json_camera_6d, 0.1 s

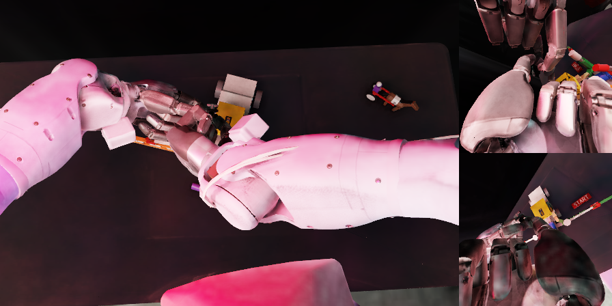R -34 -58 714, 14 -67 73, 99 13 -8, 15, tips -48 -76 197, -45 -99 196, -28 -75 101, -8 -76 93, 11 -84 84. L -40 -58 724, 89 44 -6, 8 -4 100, 46, tips -52 67 197, -50 124 197, -28 79 97, -7 80 91, 12 87 82. Camera 946, 0 -20 -98
{"right": {"position": [-0.034, -0.058, 0.714], "rotation": [0.039, -0.732, -0.680, 0.989, 0.126, -0.079], "gripper": 0.015, "thumb": [-0.048, -0.076, 0.197], "index": [-0.045, -0.099, 0.196], "middle": [-0.028, -0.075, 0.101], "ring": [-0.008, -0.076, 0.093], "little": [0.011, -0.084, 0.084]}, "left": {"position": [-0.040, -0.058, 0.724], "rotation": [-0.440, 0.895, 0.071, 0.085, -0.037, 0.996], "gripper": 0.046, "thumb": [-0.052, 0.067, 0.197], "index": [-0.050, 0.124, 0.197], "middle": [-0.028, 0.079, 0.097], "ring": [-0.007, 0.080, 0.091], "little": [0.012, 0.087, 0.082]}}

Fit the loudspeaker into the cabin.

{"right": {"position": [-0.034, -0.058, 0.715], "rotation": [0.040, -0.732, -0.680, 0.989, 0.127, -0.079], "gripper": 0.000, "thumb": [-0.049, -0.076, 0.197], "index": [-0.045, -0.099, 0.196], "middle": [-0.028, -0.075, 0.101], "ring": [-0.008, -0.076, 0.093], "little": [0.011, -0.084, 0.084]}, "left": {"position": [-0.045, -0.060, 0.724], "rotation": [-0.441, 0.895, 0.071, 0.083, -0.038, 0.996], "gripper": 0.049, "thumb": [-0.052, 0.067, 0.197], "index": [-0.050, 0.124, 0.197], "middle": [-0.028, 0.079, 0.096], "ring": [-0.007, 0.080, 0.091], "little": [0.012, 0.087, 0.082]}}
